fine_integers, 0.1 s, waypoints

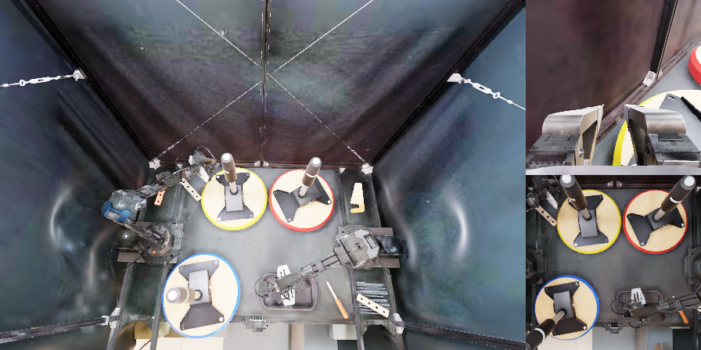R -173 -137 17, 4 -21 -98, -99 -17 -1, 20. L 375 229 137, 61 -68 -41, -75 -66 0, 19. Camera -217 9 1240, 43 -1 -90, 2 -100 2
-17329,-13726,1745,22866,-19309,2591,1978,37491,22938,13745,21134,-9505,13694,1924

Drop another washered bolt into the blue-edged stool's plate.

-17464,-13416,1512,22909,-19392,2450,2046,37464,22949,13744,21157,-9509,13696,1907
